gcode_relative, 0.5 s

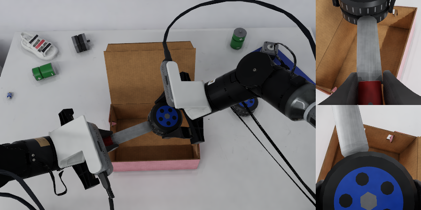R 276 -3 169, 1 70 -71, 97 18 19, 70. L 213 112 194, 44 -61 -66, -89 -41 -22, 21. Camera 5 1 706, 49 2 -87, 1 -100 -2

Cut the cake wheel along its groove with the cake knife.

T1 G91 G1 X-8.0 Y6.1 Z3.5 A1.0 B0.8 C1.1 S28.7
T2 G91 G1 X4.5 Y-9.3 Z-0.1 A-0.6 B-0.4 C0.7 S0.0
